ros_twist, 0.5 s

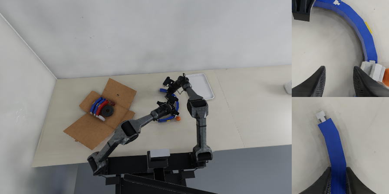R 517 -199 30, 20 29 -94, 82 -58 -1, 18. L 346 -169 89, 43 -25 -87, -58 -81 -5, 37. Camera -99 27 1070, 49 -3 -87, -7 -100 0

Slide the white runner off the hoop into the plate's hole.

right_twist: {linear: {x: 0.000, y: 0.000, z: 0.000}, angular: {x: 0.00, y: 0.00, z: 0.00}}
right_gripper: {position: 0.000}
left_twist: {linear: {x: -0.053, y: -0.049, z: -0.003}, angular: {x: -0.07, y: 0.00, z: -0.04}}
left_gripper: {position: 0.037}
